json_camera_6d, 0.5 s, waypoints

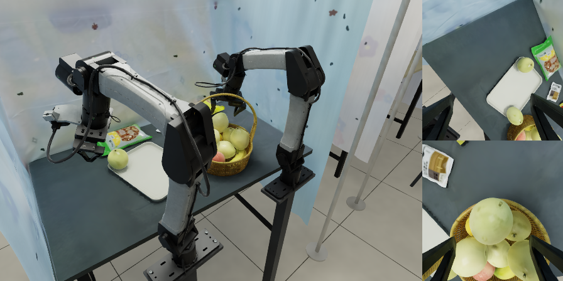R 50 -116 1132, -23 65 72, 97 9 23, 92. L -307 6 734, -35 61 71, -6 -78 63, 98. Camera 719, -1 -82 -58
{"right": {"position": [0.050, -0.116, 1.132], "rotation": [-0.081, -0.752, 0.654, 0.970, 0.093, 0.226], "gripper": 0.092}, "left": {"position": [-0.307, 0.006, 0.734], "rotation": [-0.935, -0.175, -0.308, -0.062, -0.776, 0.628], "gripper": 0.098}}

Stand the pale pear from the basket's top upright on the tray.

{"right": {"position": [0.035, -0.091, 1.159], "rotation": [-0.075, -0.765, 0.640, 0.966, 0.103, 0.236], "gripper": 0.092}, "left": {"position": [-0.307, 0.006, 0.734], "rotation": [-0.935, -0.175, -0.309, -0.062, -0.776, 0.628], "gripper": 0.098}}
